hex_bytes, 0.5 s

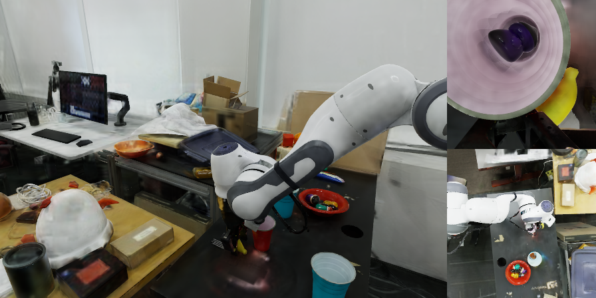R 55 573 672, 14 98 13, -49 18 -85, 59. Camera 588, 0 35 94, 100 -1 0

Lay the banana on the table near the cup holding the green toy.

80180180280080080055F
